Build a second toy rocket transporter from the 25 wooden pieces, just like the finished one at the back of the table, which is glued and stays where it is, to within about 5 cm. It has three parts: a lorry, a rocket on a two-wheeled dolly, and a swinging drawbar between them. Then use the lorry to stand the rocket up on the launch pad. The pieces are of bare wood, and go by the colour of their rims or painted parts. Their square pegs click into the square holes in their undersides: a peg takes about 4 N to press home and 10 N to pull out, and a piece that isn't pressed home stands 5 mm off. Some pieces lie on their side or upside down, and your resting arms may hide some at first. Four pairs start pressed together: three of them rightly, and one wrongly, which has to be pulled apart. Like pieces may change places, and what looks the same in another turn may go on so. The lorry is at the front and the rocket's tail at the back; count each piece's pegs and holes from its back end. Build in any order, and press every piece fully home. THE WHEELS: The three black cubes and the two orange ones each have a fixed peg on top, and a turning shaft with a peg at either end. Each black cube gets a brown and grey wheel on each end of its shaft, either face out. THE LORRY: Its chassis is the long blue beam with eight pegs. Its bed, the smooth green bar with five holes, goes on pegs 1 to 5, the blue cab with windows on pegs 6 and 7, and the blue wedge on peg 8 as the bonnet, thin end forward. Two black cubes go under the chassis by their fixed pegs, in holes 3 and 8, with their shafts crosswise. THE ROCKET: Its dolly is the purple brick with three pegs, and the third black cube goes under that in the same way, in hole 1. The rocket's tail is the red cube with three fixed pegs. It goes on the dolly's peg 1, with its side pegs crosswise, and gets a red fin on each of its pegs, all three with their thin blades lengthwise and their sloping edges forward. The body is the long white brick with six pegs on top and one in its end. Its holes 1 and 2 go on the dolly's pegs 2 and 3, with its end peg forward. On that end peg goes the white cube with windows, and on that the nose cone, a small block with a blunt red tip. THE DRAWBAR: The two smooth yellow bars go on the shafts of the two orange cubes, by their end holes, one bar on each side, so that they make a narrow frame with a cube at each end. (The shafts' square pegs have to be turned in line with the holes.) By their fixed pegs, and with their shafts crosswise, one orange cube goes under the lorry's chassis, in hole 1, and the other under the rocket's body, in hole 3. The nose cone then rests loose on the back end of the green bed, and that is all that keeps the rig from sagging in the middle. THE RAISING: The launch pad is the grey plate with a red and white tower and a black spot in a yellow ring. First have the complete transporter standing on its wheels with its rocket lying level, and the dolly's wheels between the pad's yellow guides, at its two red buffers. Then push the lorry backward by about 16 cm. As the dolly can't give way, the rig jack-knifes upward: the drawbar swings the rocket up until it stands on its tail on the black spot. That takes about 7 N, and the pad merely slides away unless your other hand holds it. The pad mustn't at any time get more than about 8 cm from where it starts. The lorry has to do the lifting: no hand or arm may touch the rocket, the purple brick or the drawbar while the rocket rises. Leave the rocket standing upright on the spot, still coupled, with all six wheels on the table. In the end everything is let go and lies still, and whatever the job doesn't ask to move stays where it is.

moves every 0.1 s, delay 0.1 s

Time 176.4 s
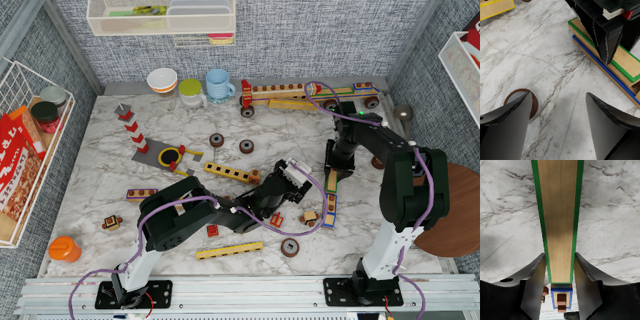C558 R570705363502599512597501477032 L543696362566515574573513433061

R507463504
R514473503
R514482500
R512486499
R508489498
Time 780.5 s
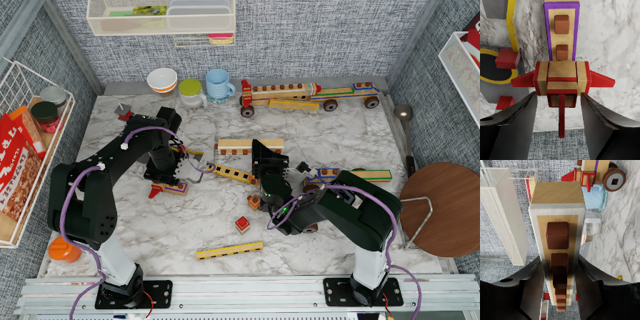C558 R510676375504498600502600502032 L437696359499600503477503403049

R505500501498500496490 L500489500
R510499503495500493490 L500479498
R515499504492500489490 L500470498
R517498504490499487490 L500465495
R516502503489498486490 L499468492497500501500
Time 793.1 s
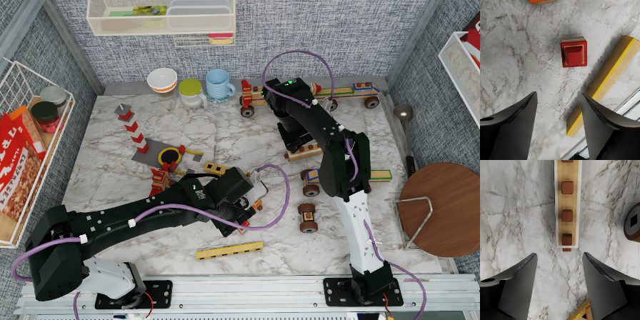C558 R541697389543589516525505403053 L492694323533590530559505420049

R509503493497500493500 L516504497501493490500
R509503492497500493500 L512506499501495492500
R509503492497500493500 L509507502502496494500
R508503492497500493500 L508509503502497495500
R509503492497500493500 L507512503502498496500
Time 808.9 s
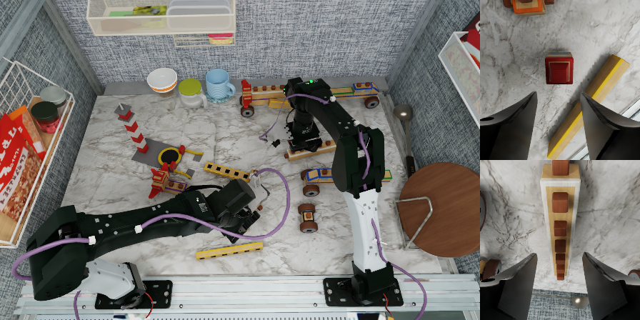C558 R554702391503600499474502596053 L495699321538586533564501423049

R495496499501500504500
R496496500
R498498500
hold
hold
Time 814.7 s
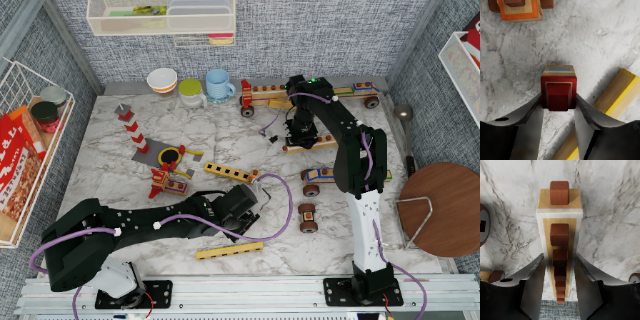C558 R549699390492600502482497598032 L497708323539586534565501424031

R458463500513507518490
R454469501513508520490
R449474500512510523490
R443472501513510526490
R440469502513508528490
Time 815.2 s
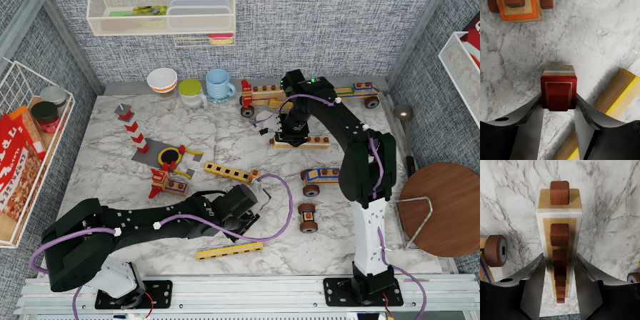C558 R538693388476596511493487599032 L497708323539586534564501424031

R440467503513507530490
R441467503513506530490
R442468502512505530490
R442467500511504530490
R441465500510502531490
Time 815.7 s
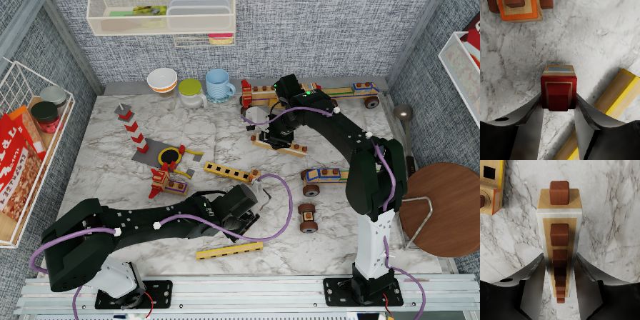C558 R520690384450585520508481598032 L497708323539586534564501424031

R442463498509501531490
R443461497509499531490
R444460494508498530490
R444458492508496530490
R445457489507495530490 L500486499
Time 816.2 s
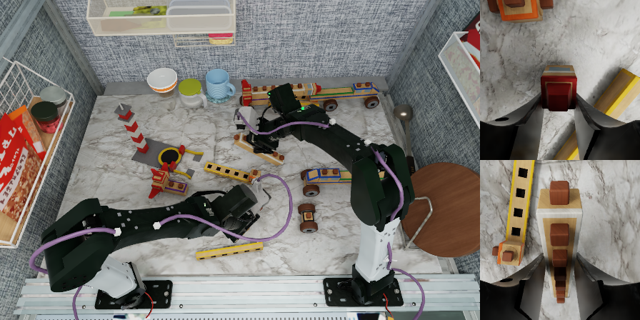C558 R506688381432570522515485598032 L497708323539586534564501424031

R447455487507494530490 L499473500
R450455485506493530490 L497458497
R452454484506492529490 L499445497500501500490
R461455488507493524490 L502449499
R463455486507492523490 L494453495500504501490
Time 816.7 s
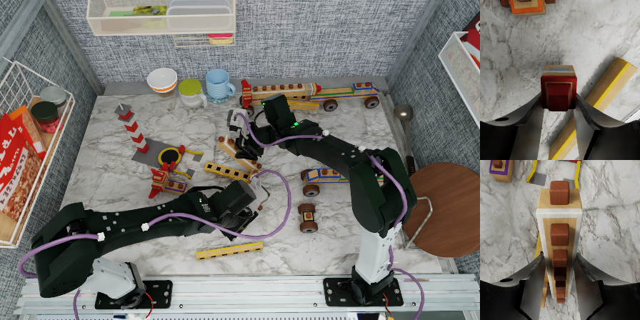C558 R492685374416552517515492599032 L496700322538586533564501423031

R464455483507491523490 L484459490498506504490
R469459484507491520490 L484468489498506504490
R468460479506489521490 L483461493498508503490
R467460477506488521490 L481457498498509502490
R472464480506490519490 L484463501498507502490
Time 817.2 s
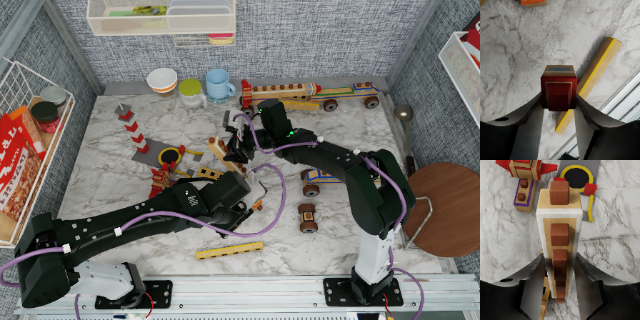C558 R484681370408538511511497599032 L491688319537588530559503419031

R472466477505489518490 L481460505499508501490
R472467476505488518490 L479460505498510501490
R476471478505489516490 L481464505498510501490
R476475476504488516490 L481459508499510500490
R477479476503488516490 L480459507499512500490
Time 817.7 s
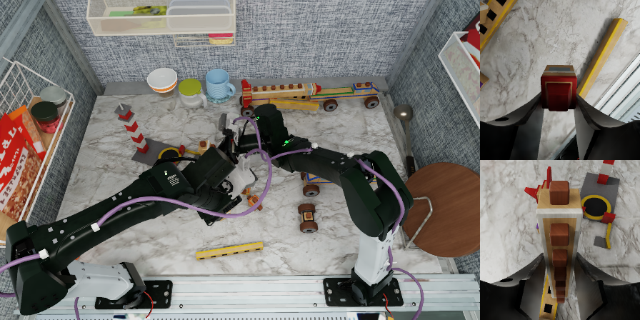C558 R477677363403524502502500600032 L484677323537589526553502415031

R480483479503489514490 L482462506499511499490
R480489477503489513490 L481461509499511499490
R481492476503488512490 L480462509498512499490
R483492478503490511490 L482466508498511499490
R483493478503489511490 L483467512498511498490
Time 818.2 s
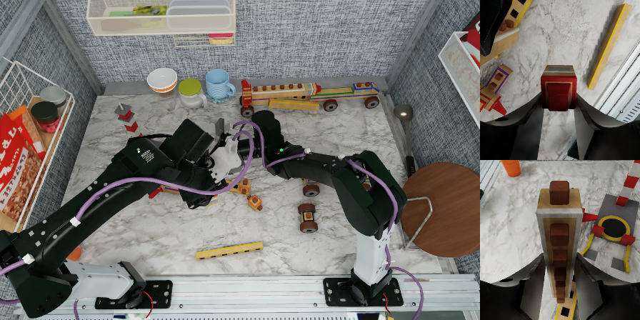C558 R471675356401514490491503600032 L476664328540589523544503410031

R485493478503489511490 L483470512497512498490
R488493482504491510490 L488475509497510498490
R489495481504492509490 L489475512498510497490
R489495480504492509490 L490476512498511497490
R490494484504493508490 L493480509498509497490
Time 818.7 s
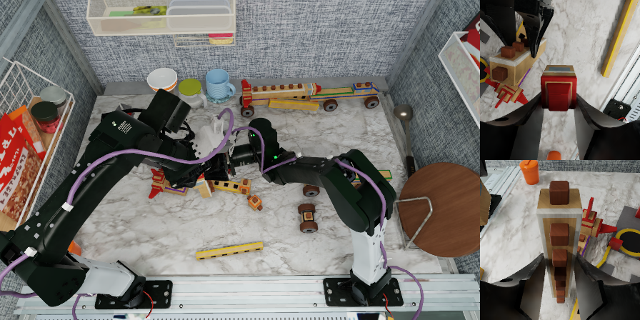C558 R468676350402507481481504598032 L470654335543588520537503407031

R490497485504493507490 L493481512498507497490
R492499487503494506490 L495484508497507497490
R493499488504495506490 L497483508498507497490
R494502490504497506490 L495488510498505497490
R494504491504498505490 L496494506498505497490
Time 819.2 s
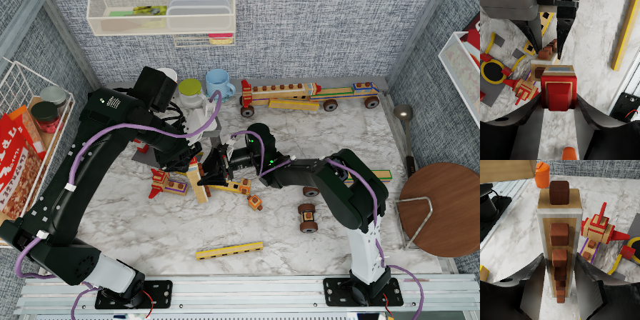C558 R466677347403503475475504597032 L466649342545587518532503405031

R495505493504498505490 L496496505498504497490
R495503494504498504490 L499496504498504496490
R495499494505499505490 L501498502498503496490
R496497494505499504490 L502499501499502496490
R496495495505499504490 L502502500499502497490
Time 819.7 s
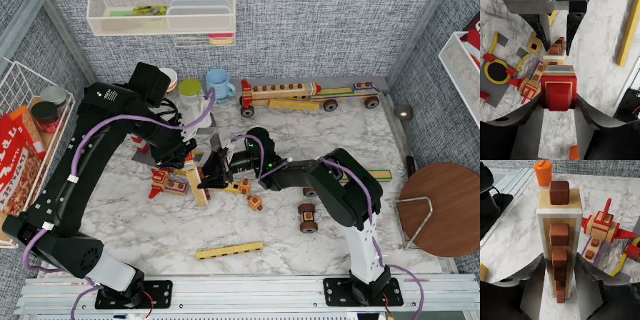C558 R466680346404502474474504596032 L464649344546587516529503404031

R496496495504499504490 L501505500498501497490
R496496495504499504490 L501504500499501497490
R495495495504500504490 L502500501500501496490
R496496495504500504490 L504496501501501496490
R496496495504500504490 L504494500501501495490
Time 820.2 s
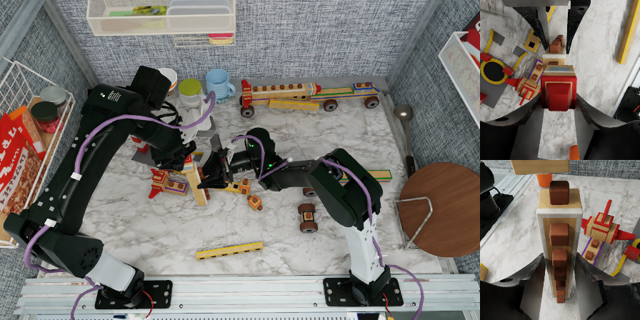C558 R466680346404502473473504596032 L463652344545588514528501404031

R496496496504500504490 L504494499500500496490
R495496496504500503490 L504494499500500496490
R495496496504500503490 L504494499500500496490
R495496496504500503490 L504494499500500496490
R495496496504500503490 L504494499500500496490
R495496496504500503490 L504494499500500496490
R495496496504500503490 L504494499500500496490
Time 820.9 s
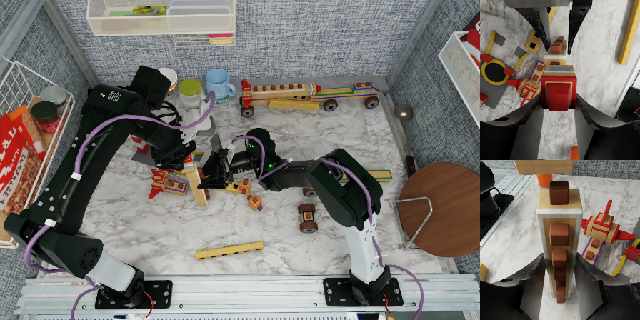C558 R466680346404501473473504596032 L463652344546588514528501404031

R496497496503500503490 L503494499500500496490
R497497498503500503490 L502494499501500497490
R499498501502501502490 L501495500
R500499503 L501495500
R500500503 L501495500
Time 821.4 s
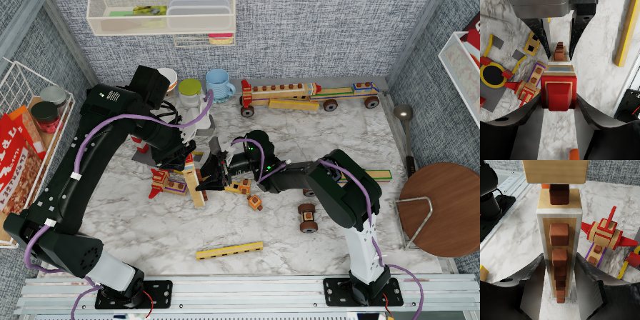C558 R465679344404500472472501596032 L464652344548587513527500404031

R500500503 L501495500
R500500503 L501495500
R500500502 L501495500
R500500502 L501496500
R500501502 L501496500
R500501502 L501496500
R500501502 L501497500
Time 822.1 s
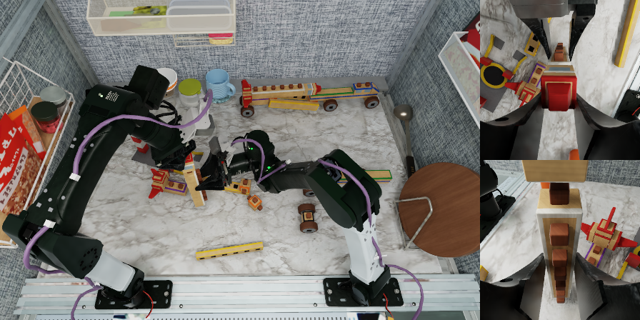C558 R465679344404500472472500596032 L464651344548587514527500404031

R501501503 L501498501
R500501502 L501498501
R500501502 L501498501
R500501502 L501498501
R500501502 L501498501
R500501502 L501498501
R500501502 L501498501
R500501502 L501498501
L501498501
L501498501
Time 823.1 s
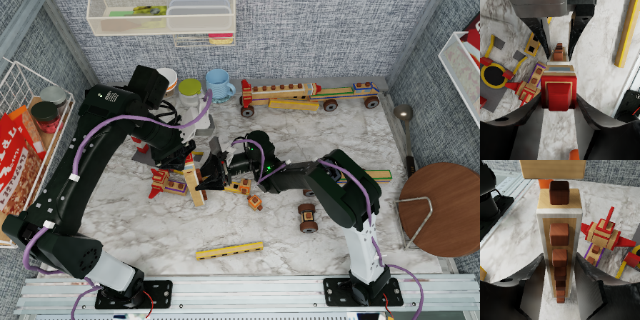C558 R465679345404500473473500596032 L464651344548586514527500404031

hold
hold
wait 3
R501503500 L500502500
R500505500 L501504500500499500490
R500506500 L501505500
